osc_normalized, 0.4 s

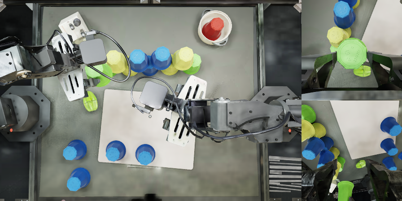R 12 -56 273, 10 30 -95, -94 34 1, 54. L 115 152 255, 11 -39 -91, -96 -29 1, 50. Camera 2 1 850, 5 -1 -100, 0 -100 1

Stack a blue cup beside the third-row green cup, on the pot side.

[-0.103, 0.044, -0.057, -0.016, 0.002, 0.021, -1.00, 0.014, -0.079, 0.027, 0.000, 0.000, 0.000, -0.31]
